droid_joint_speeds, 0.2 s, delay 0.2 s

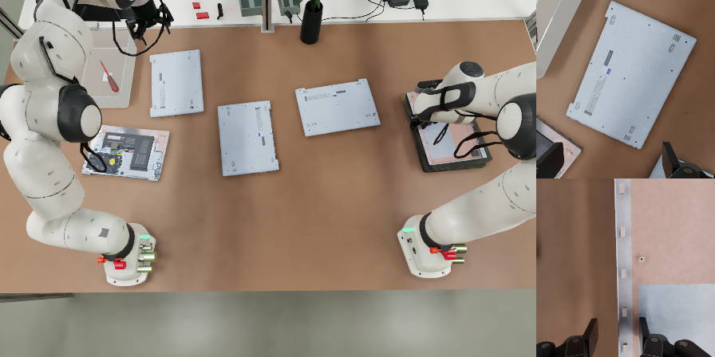R joints 13 6 -19 -152 5 157 -15, 414 -576 75, 0 1 -100, 11 -99 -1, 42. L joints -12 26 -1 -80 2 104 -42, 677 396 305, -4 0 -100, 51 -86 -2, 89. Camera -151 20 1221, 31 0 -95, -3 -100 -1

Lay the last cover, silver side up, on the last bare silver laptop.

[0.02, 0.02, -0.01, 0.01, -0.04, -0.01, 0.02, 1.00, 0.00, 0.00, 0.00, 0.00, 0.00, 0.00, 0.00, 0.01]
